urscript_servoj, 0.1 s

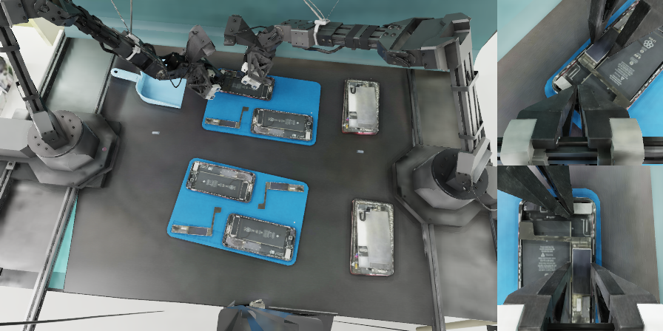R joints -32 40 -11 19 38 -40, 283 53 25, 7 47 -88, 100 -10 3, 18. L joints 39 16 47 1 -23 1, 270 123 20, 48 -61 -63, -79 -61 -1, 0. Camera -320 -8 778, 39 2 -92, 10 -99 2
servoj([-0.5603, 0.6952, -0.1970, 0.3267, 0.6552, -0.6920]) # right
rq_move(184) # right
servoj([0.6809, 0.2765, 0.8138, 0.0116, -0.4066, 0.0147]) # left
rq_move(255) # left

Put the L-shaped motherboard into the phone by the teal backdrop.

servoj([-0.5559, 0.6740, -0.1992, 0.3327, 0.6525, -0.6917]) # right
rq_move(241) # right
